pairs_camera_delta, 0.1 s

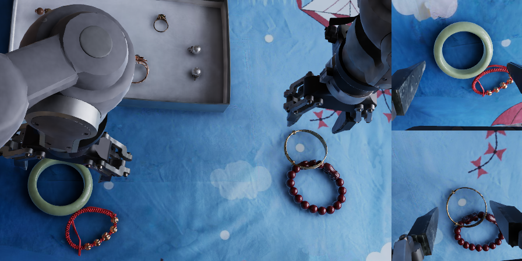R 160 -7 929, -17 39 91, 98 14 12, 63. L -161 52 828, -22 35 91, 97 18 16, 88. Camera 863, 21 -35 -91

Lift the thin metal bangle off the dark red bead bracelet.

R: position x=-2 y=+6 z=-3 rotation rx=-1.7 ry=+0.7 rz=-0.2 grip=+10 | L: position x=+0 y=+0 z=+0 rotation rx=-0.1 ry=+0.0 rz=+0.0
